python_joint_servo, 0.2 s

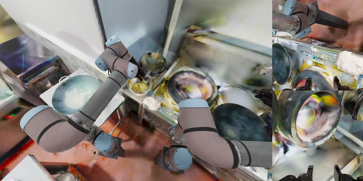R joints 7 -97 91 -75 -35 -48, 397 -629 468, 81 17 -56, 30 71 64, 38. L joints 69 -99 92 -91 -128 -8, 408 63 445, -10 -62 -78, 25 74 -62, 38. Camera -82 24 1027, 55 10 -83, 18 -98 0
right.servo_j([0.122, -1.697, 1.581, -1.314, -0.611, -0.836])
right.gripper.move(0.038)
left.servo_j([1.196, -1.734, 1.602, -1.595, -2.232, -0.133])
left.gripper.move(0.038)

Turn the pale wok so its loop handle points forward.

left.servo_j([1.452, -1.850, 1.762, -1.557, -2.250, 0.061])
